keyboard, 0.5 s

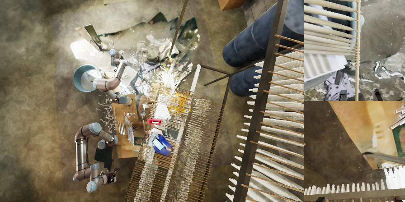R -382 1086 -739, 44 87 -23, 43 2 90, 88. L -421 1371 721, 21 97 15, -58 0 82, 38. Camera 1510, 0 100 7, 100 0 0

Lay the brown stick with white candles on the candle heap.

L> d8 f39 w6 x1
